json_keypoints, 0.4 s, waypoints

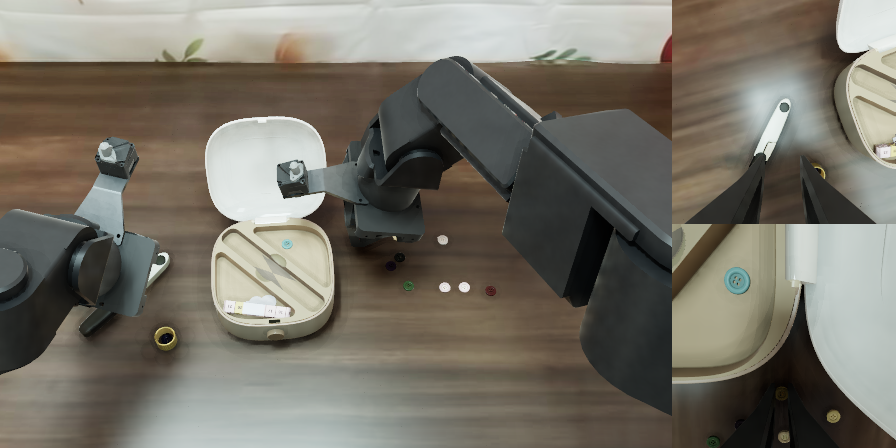R 554 -39 13, -2 26 -97, 100 8 0, 9. L 479 179 74, 41 -11 -90, -26 -96 0, 27. Camera 103 -14 770, 52 0 -85, 0 -100 0
{"right": {"points": [556.2, -69.9, 129.1, 539.8, -40.3, 13.0, 568.9, -38.0, 13.1]}, "left": {"points": [429.2, 192.3, 182.1, 472.5, 156.2, 73.6, 485.0, 201.7, 73.7]}}

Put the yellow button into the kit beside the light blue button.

{"right": {"points": [545.9, -61.3, 201.0, 535.3, -30.0, 85.1, 558.3, -30.1, 85.2]}, "left": {"points": [429.3, 192.3, 182.0, 472.5, 155.9, 73.5, 485.2, 202.3, 73.6]}}
